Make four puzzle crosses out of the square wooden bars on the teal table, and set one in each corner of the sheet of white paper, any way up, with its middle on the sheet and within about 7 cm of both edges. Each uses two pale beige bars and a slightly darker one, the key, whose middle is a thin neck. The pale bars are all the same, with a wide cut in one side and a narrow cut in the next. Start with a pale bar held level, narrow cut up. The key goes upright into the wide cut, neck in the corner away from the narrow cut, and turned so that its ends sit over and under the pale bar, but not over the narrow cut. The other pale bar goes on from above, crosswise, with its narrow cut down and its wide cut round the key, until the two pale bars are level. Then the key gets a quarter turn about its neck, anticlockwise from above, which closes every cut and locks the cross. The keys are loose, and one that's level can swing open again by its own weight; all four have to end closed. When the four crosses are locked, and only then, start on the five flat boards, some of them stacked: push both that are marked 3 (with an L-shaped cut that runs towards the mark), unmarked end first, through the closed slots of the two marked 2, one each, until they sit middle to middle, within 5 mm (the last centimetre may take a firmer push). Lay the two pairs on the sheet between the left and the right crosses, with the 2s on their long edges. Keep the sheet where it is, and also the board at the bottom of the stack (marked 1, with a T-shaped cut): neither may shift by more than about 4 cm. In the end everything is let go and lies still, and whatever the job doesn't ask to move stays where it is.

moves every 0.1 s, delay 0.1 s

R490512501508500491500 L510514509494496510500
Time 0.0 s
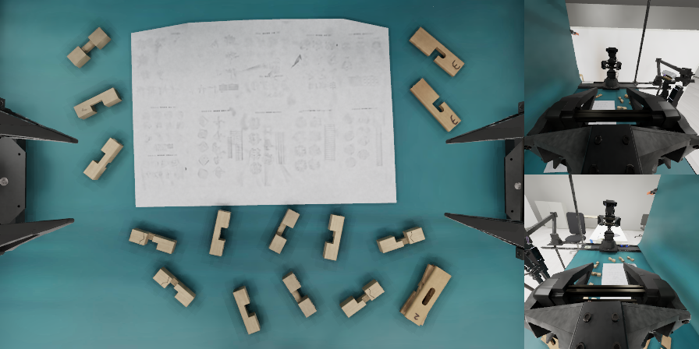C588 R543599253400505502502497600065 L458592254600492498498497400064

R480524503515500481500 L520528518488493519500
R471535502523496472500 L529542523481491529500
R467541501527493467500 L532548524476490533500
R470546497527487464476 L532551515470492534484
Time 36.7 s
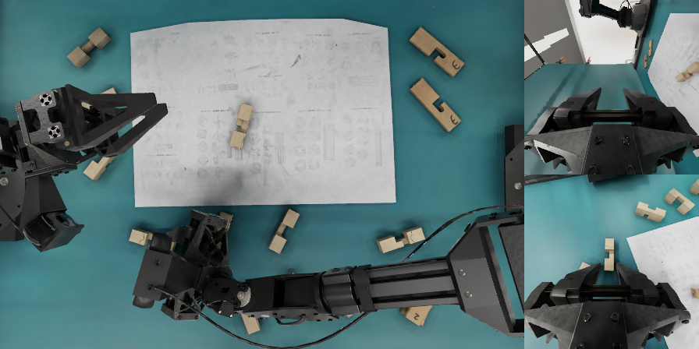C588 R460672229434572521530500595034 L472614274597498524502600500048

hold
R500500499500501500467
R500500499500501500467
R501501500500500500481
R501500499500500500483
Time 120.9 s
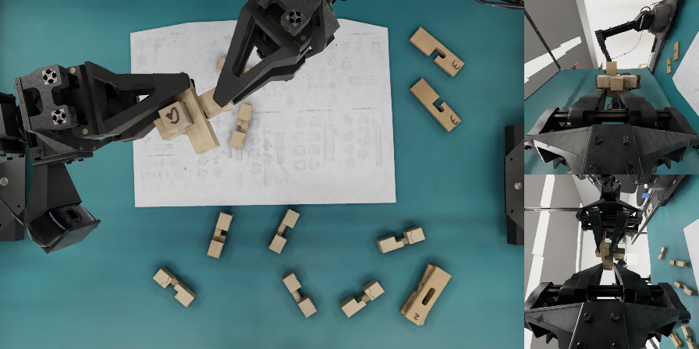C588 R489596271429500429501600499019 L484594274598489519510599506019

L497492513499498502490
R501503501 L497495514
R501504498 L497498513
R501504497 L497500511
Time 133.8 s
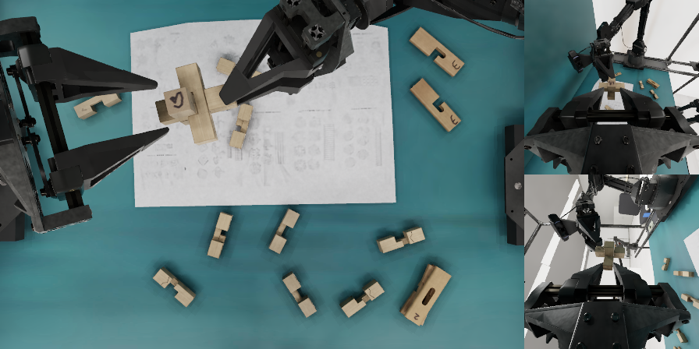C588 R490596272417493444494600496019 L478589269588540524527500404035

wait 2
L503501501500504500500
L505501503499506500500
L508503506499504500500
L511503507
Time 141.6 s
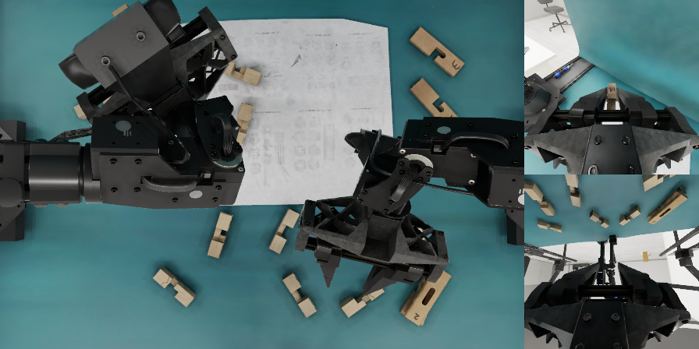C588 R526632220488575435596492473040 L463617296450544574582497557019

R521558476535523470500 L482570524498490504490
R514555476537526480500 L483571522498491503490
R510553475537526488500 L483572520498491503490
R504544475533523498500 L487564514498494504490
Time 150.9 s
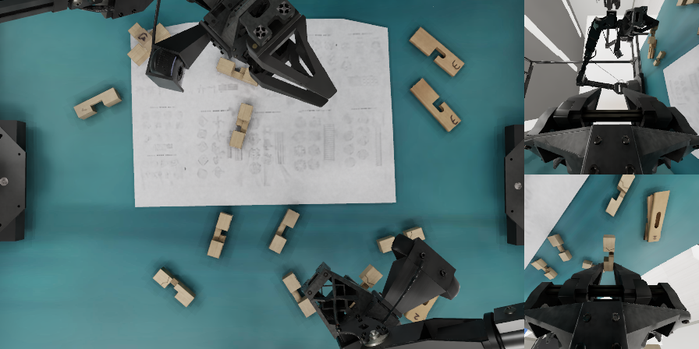C588 R529654213503600501579498438019 L517615275569499428500600500048

R478430561498456502490
R483430563498455503490
R491432564499458503490
R495435565499460503490
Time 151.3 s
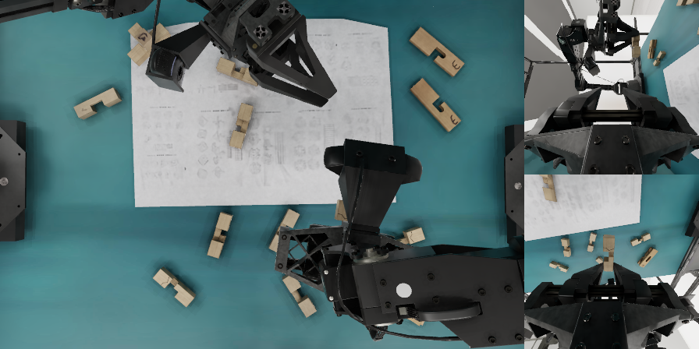C588 R523633235504600499600496492019 L517615275569499428500600500048

R496451555500472503490
R494466546500484504490
R494480525500493504490
R496486510500497504490
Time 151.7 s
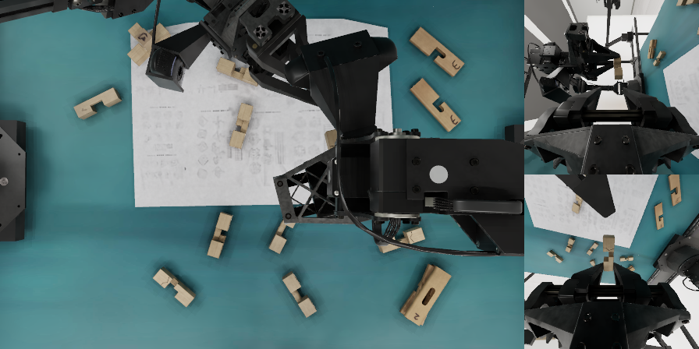C588 R523620255504600499597496525019 L517615275569499428500600500048

R496490501500499503490
R496490499500499503490
R496490498501499503490
R496491498501499503490
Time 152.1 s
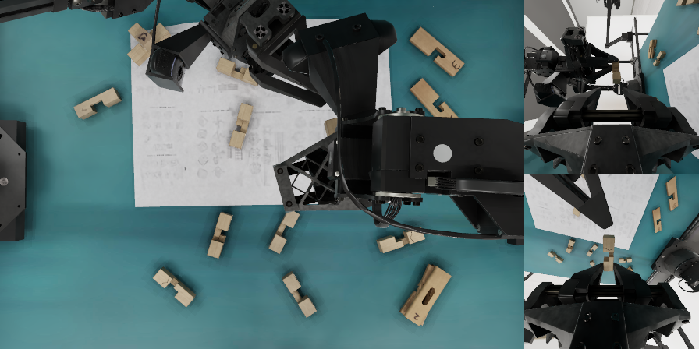C588 R522619255504600499597497525019 L517615275569499428500600500048

R497493499500499503490
R498495499
R498497499
hold
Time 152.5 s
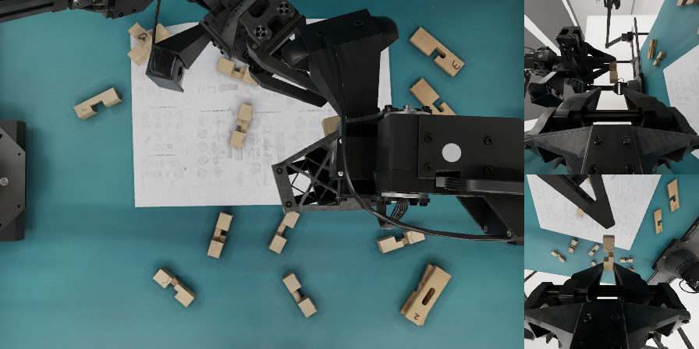C588 R522617256502600499597499525019 L517615275569499428500600500048

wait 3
R498498502502499501490
R495497504504499502490
R494497509504499501490
R495499514
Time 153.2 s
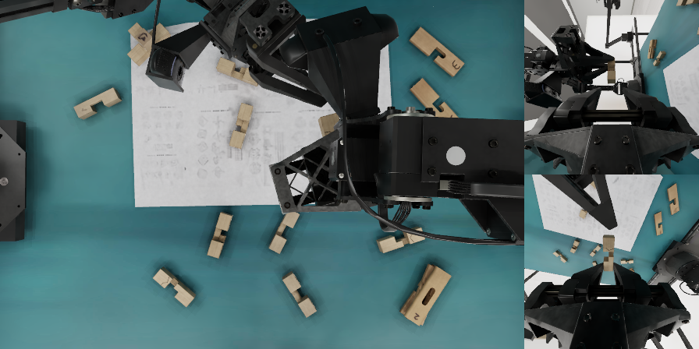C588 R521616256500600501596500526019 L517615275569499428500600500048

R496502516
R496505518
R496505518
R496506517
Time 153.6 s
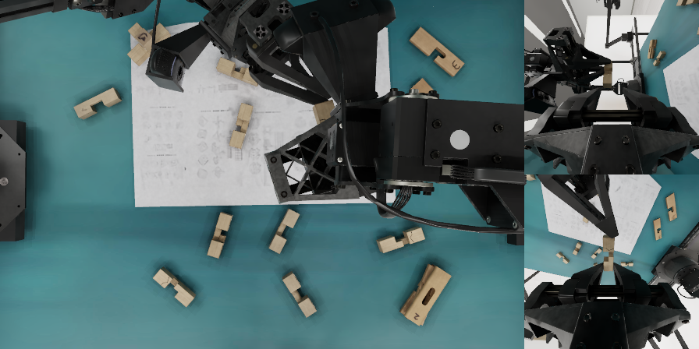C588 R519615260498600502596501528019 L517615275569499428500600500048

R497506514
R498506512
R498507509
R499506508
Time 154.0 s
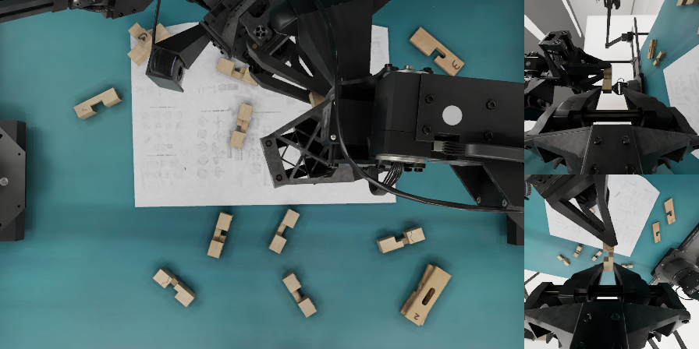C588 R518615263498600502596501528019 L517615275569499428500600500048

R499506506 L500501500500500501460
R500506506 L500500500500500500460
R500506506 L500500500500500500465
R500505506 L500501500501500500482
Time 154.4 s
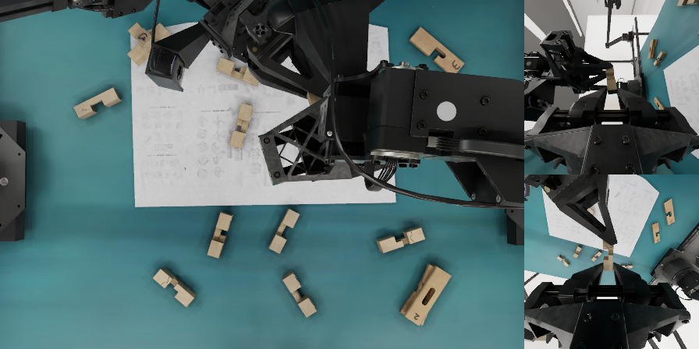C588 R518615263499600502596501528019 L517615275569499428501600499019

R499505505 L500501500501500501482
R500503504 L501501499500500500482
R500502503
R500501503 L500498498
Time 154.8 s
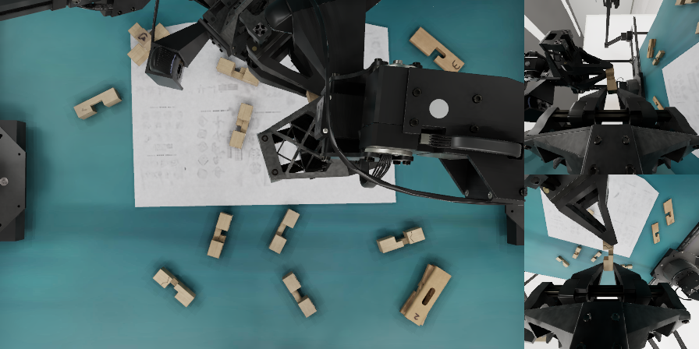C588 R518616264500600502596500527019 L517616276570500428500600500019

R500501503 L500498498
R500501503 L501498498
R501501502 L501498498
L500498498
L501499498
L501499498
L501499498
L500499498
L500499498
L500499498
L500499498
R500500501500500500518 L500499498
R500501501500500500518 L500499498
R500500500500500500514 L500499498
R501500492 L499501506
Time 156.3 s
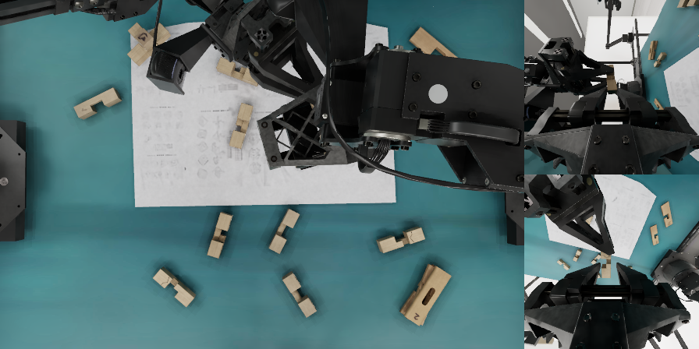C588 R518616267499600503597500525035 L517615273568499427501600499019

R500500490 L498501510
R500500491 L498502510
R500500493 L499501508
R497489483498491502500 L499501504
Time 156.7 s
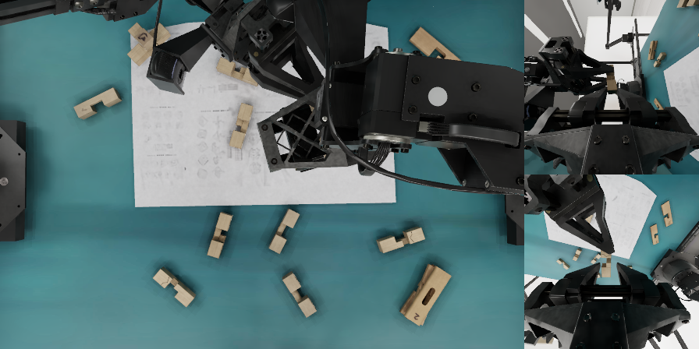C588 R518616265500600503596500526035 L517615275569499428500600499019

R495479472497484505500
R483475468495470511500
R472475471494459517500
R465475477494454522505 L501497524501486498490
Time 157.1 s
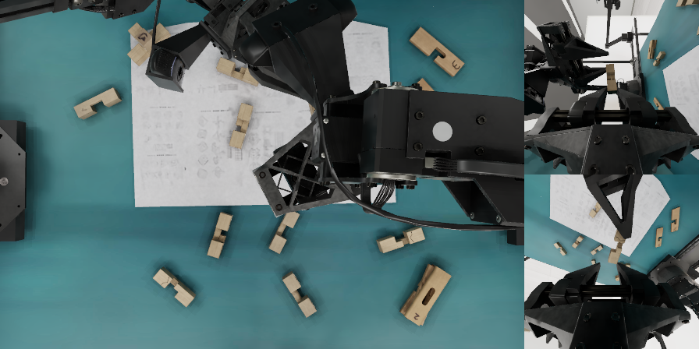C588 R514612256493600496582508557036 L517615275569499428500600499019

R462476480496454524505 L502495548501473496490
R463482481498454524500 L497493559501468497490
R464488483500455524500 L492492559501469498490
R469501484502455522500 L494493535501481499490
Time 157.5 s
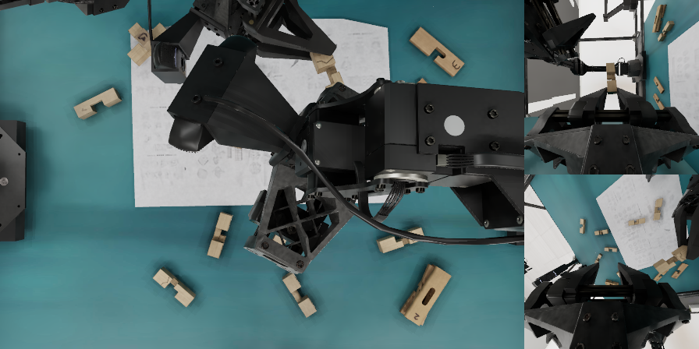C588 R504608250475595484538525589040 L518616290587499450503600502019

R472510485503455522500 L497494514500492499490
R481530487504454519500 L498495501
R487546488504454517500 L499495497
R500564490504457514500 L499495496
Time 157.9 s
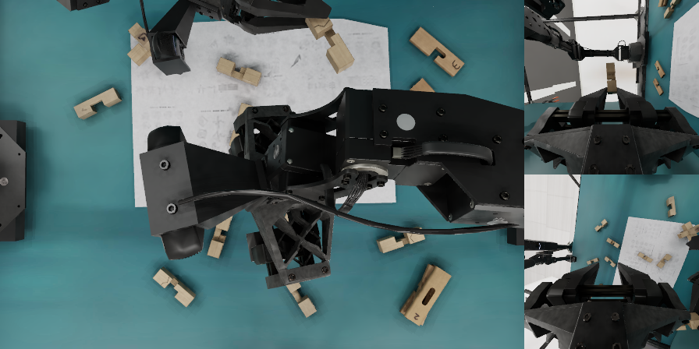C588 R495615244466589470472521594040 L517616298592499461502600502019

R510575491504459512500 L500495496
R522579493503464510500 L500496497
R530580494503467508500 L500497497
R533569497502474506500 L500498498
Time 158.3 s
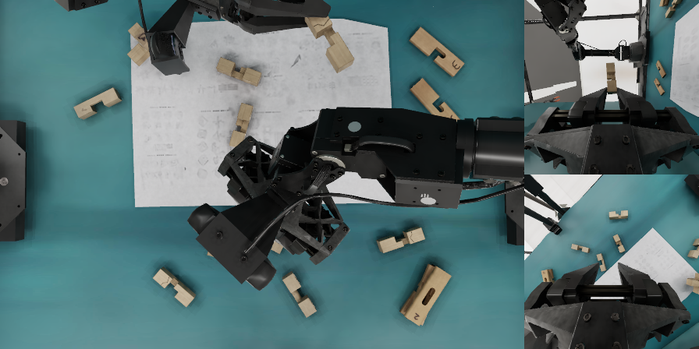C588 R500641239472587459425507565040 L517615297592498461503600502019

R534561499502478505500
R522535501500489503500
R509515502
R501502503
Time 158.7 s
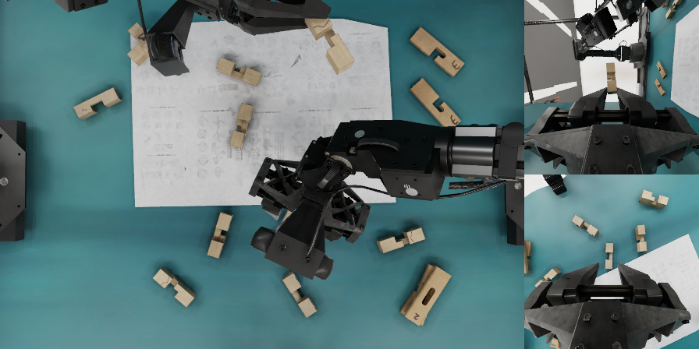C588 R510660238478587455410500544040 L517614297592498461503600502019

R500500503
R500500503
R500499503
R500499503
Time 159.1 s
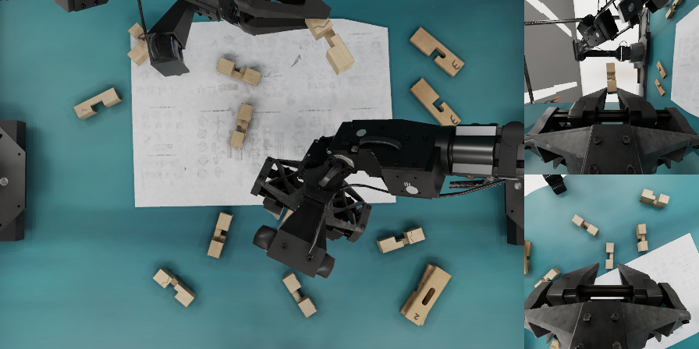C588 R510660238478587455410501545040 L517614297592498461503600502019

R500499502
hold
hold
hold
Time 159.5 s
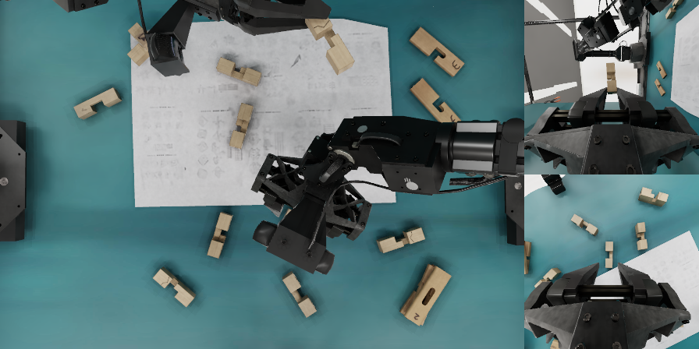C588 R510660238478586455411501545040 L517614297592498461503600502019

R500508500
R501517501500502500500
R501523501
R502525500
R501522500
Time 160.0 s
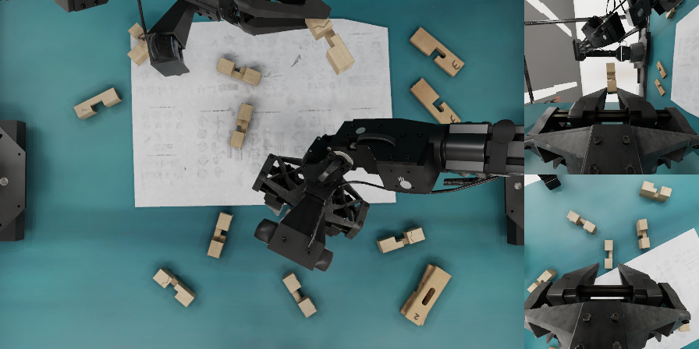C588 R510666239476586455412500547040 L517614297592498461503600502019

R501520500
R501516500
R502513500
R502508500
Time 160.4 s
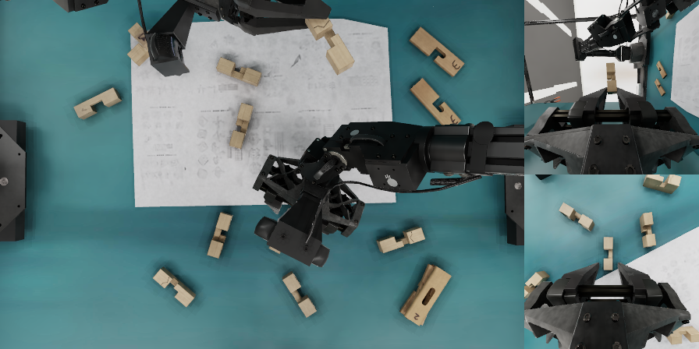C588 R510670239476586455412500547040 L517614297592498461503600502019

R502506500
R501504500
R501503500
R501503500
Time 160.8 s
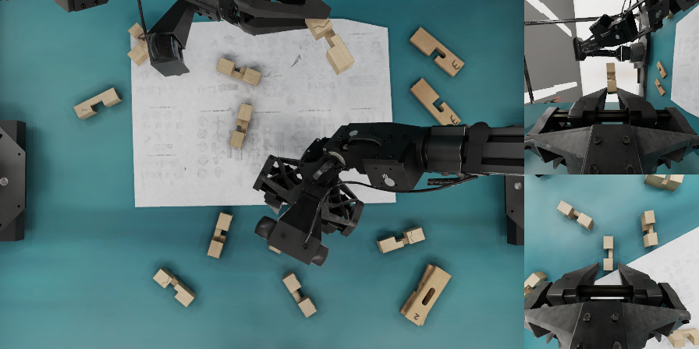C588 R510672239476586455412500547040 L517614297592498461503600502019

R501503500
R501502500
hold
hold
R500500500500500500460
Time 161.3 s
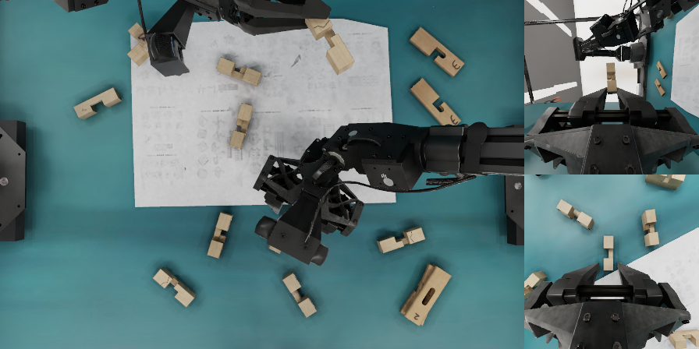C588 R510672239477586455412501547040 L517614297592498461503600502019

R500500500500500500460
R500500500500500500475
R500501500500499499483
R500500500500499500483
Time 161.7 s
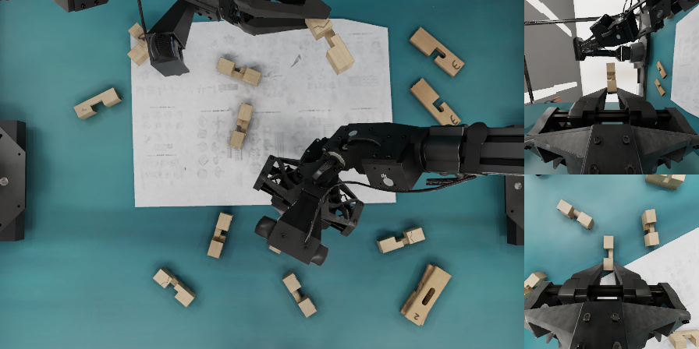C588 R510672239477586455412501547019 L517614297592498461503600502019

R500501499500499500483
R503480499504495500490
R506459499508490499490
R511452506521479500490
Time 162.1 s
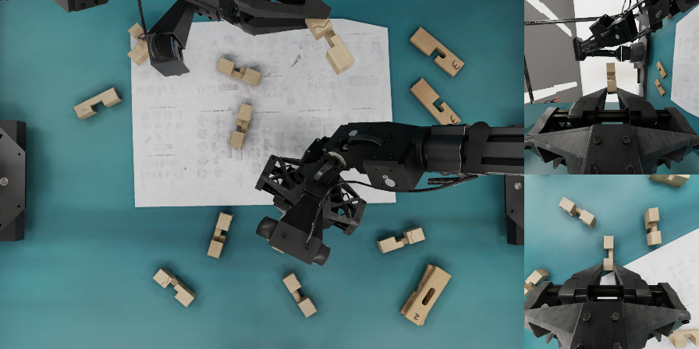C588 R513669240482589457410503543019 L517614297592498461503600502019

R514455511532469501490
R510459521541465502490
R502457528545466504490
R489446535547470509490
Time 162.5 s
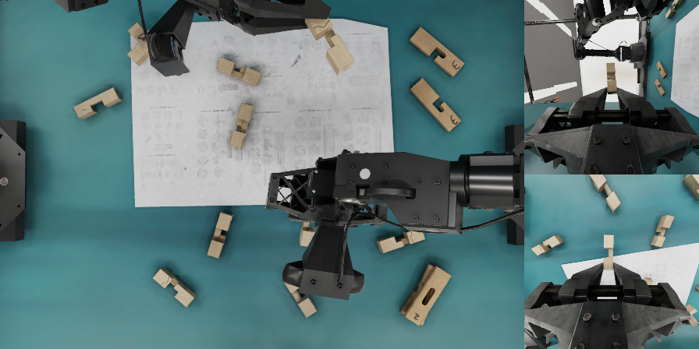C588 R519657247495600494400495505019 L517614297592498461503600502019

R480437537548473512490
R472422533549477516490
R468411529549479519490
R470402520545482523490
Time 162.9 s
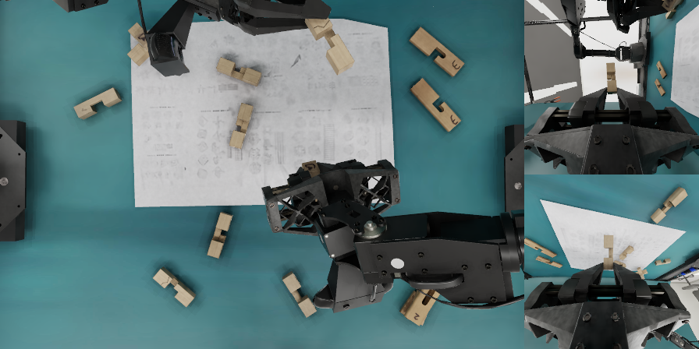C588 R514640258482589541404492475019 L517614297592498461503600502019

R474398514542485525490
R490420511530489521490 L501501475499504501490
R505444511519493515490 L501502451498509503490
R508470507510496508490 L501501437498512503490
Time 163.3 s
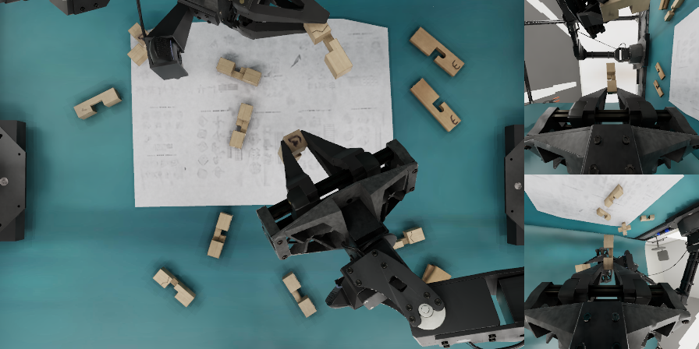C588 R509611265455555570412487454019 L516615291591499458502600501019

R504484503505498504490 L500501437499512502490
R501492499502498502490 L499501462499507502490
R500493497 L499499484
R500493497 L499498497
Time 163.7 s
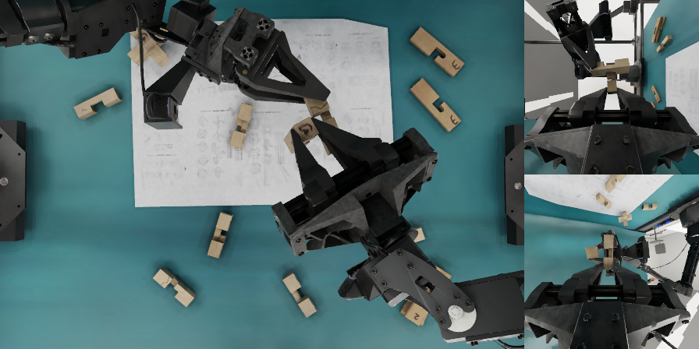C588 R510609267454552572413487453019 L516616275586500449500600500019

R500493497 L499498501
R500494498
R500497498
hold
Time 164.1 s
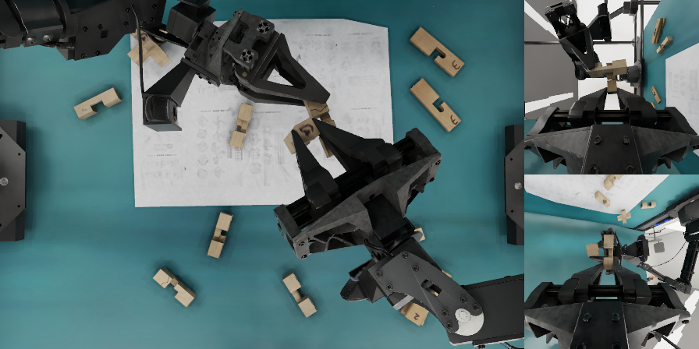C588 R510607266452551572413486452019 L516616275586500449499600500019

hold
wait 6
R501499500499505500490
R502499500499510499490
R502499500499514498490
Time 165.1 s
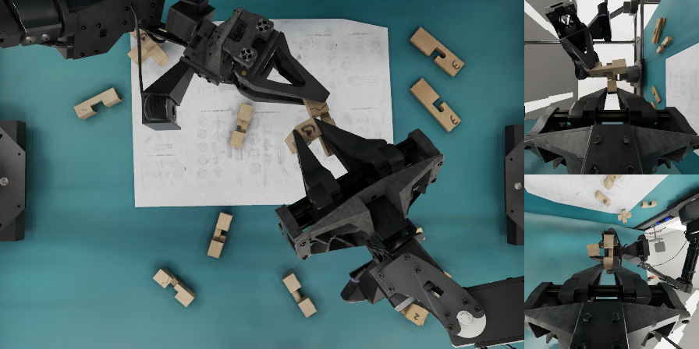C588 R511607266455551573411486456019 L516615275586500449499600500019

R501500499498514498490
R503500500498510499490
R505500501499505500490
R505501501
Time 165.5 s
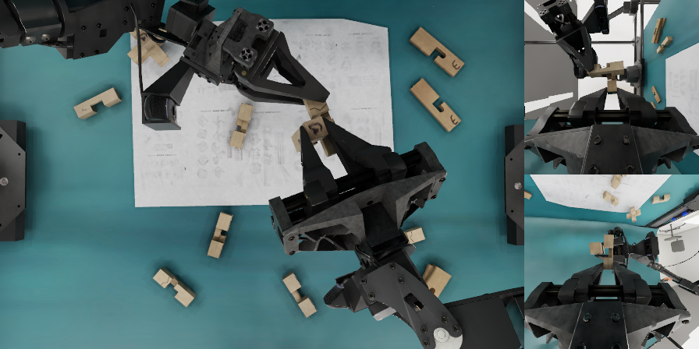C588 R512607267465553577407487467019 L516615275586500449499600500019

R504501501
R504501501
R502502501
R501505500
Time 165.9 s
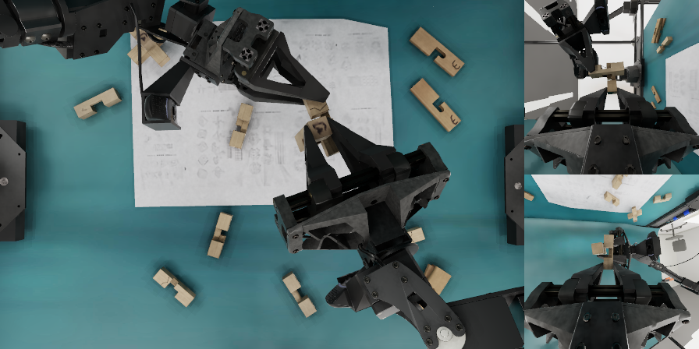C588 R513607267466553578406486468019 L516615275586500449499600500019

R501506500
R501507500
R500508500
R500507500501500498490
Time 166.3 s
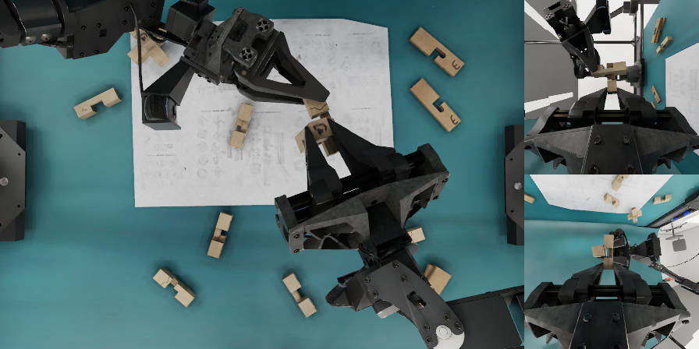C588 R513608267465553577406485468019 L516615275586501449499600500019

R500506500
R500506500502500495490
R500505500502499493490
R500505501503500493490
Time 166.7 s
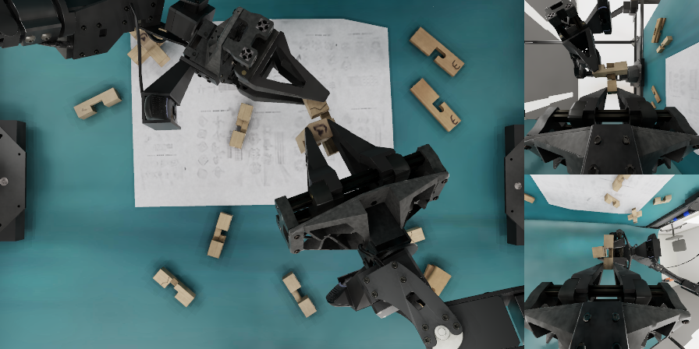C588 R514609267466553578406489467019 L516616275586501449499600500019

R500503501502500494490
R499502500501500496490
R498502500
R498503500
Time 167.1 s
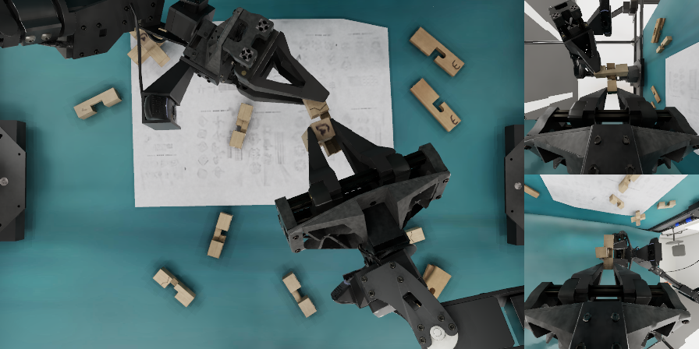C588 R514609267468553579406493467019 L516616275586501449499600500019

R498502500
R498502500
R498502500
R498502500
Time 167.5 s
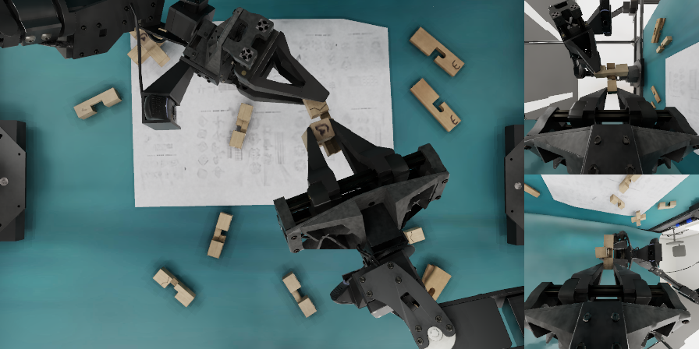C588 R514609267469553579406494467019 L516616275586501449499600500019

R499502500
hold
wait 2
R500501500501499498490
R500502500503498496490
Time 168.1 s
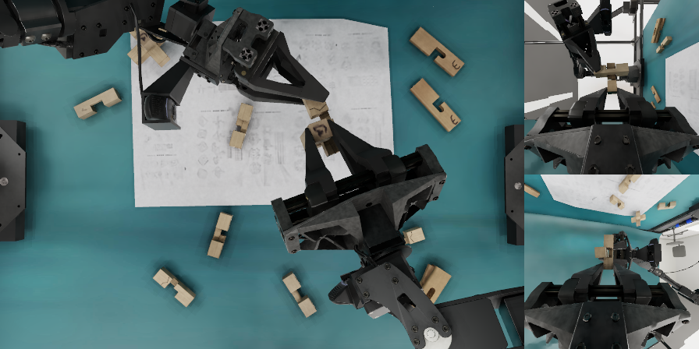C588 R514609267469553579406495466019 L516616275586501449499600500019

R502501501503499495490
R504500501502500495490
R506499502501500497490
R508499502
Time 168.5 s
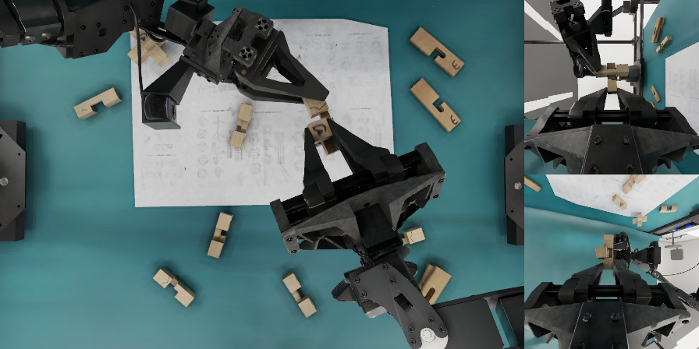C588 R514610267470553580406500465019 L516616275586501449499600500019

R509499502
R510499502
R509499499
R509499498
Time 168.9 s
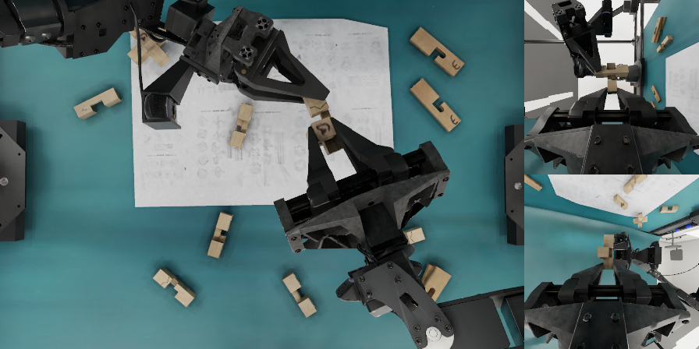C588 R515609267470553579406500465019 L516615276586500449499600499019

R508499497
R508499496
R507499497
R506499497
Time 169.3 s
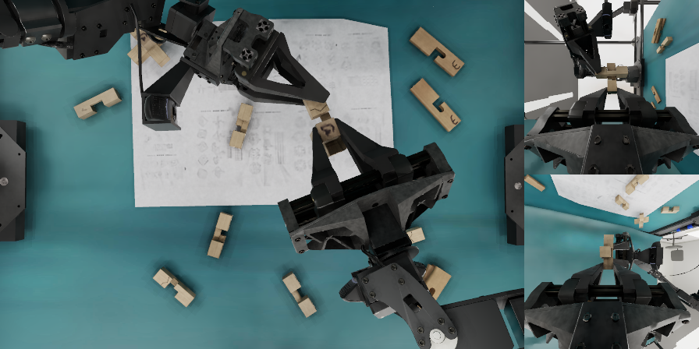C588 R516609267471553580406501465019 L516615275586500449499600499019

R505500497
R505500497
R505499497
R504499497
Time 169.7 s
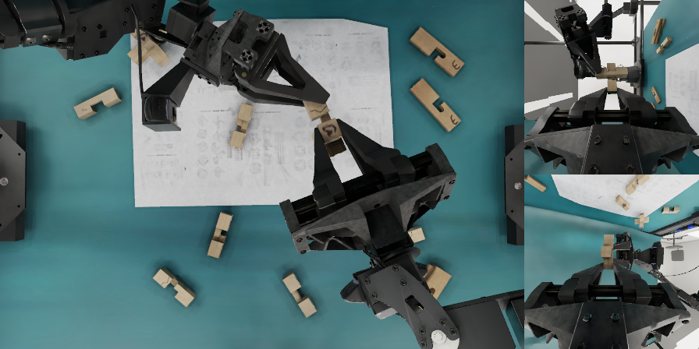C588 R516609267471553580406501465019 L516616275586501448499600500019

R503499498
R501500498 L500500502
L500501502
L499500503
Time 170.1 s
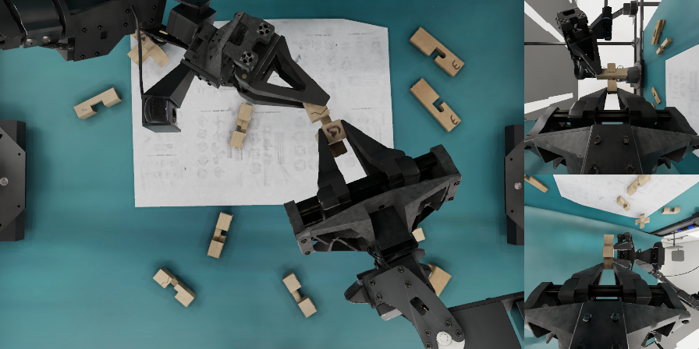C588 R517609266471553580406501465019 L516615274585500448499600500019

L499500503
L500501502
L500501502
L500500502
L500501502
L500500502
L500500502
R500499499500500500529 L500500502
R500500499500500500529 L500500502
R500499500501500500522
R499498507 L501501493
R499498509 L501500489
